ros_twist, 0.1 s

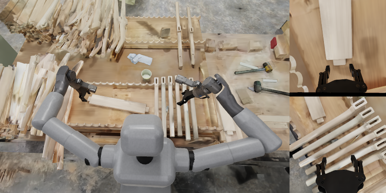R 381 -201 188, 20 43 -88, 91 -42 0, 72. L 451 442 37, -2 -18 -98, -99 16 -1, 58. Camera -146 -10 1117, 50 3 -87, 5 -100 -1

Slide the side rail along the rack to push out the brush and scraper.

right_twist: {linear: {x: 0.000, y: 0.000, z: 0.000}, angular: {x: 0.00, y: 0.00, z: 0.00}}
right_gripper: {position: 0.072}
left_twist: {linear: {x: 0.004, y: -0.009, z: -0.015}, angular: {x: 0.00, y: 0.00, z: 0.00}}
left_gripper: {position: 0.057}
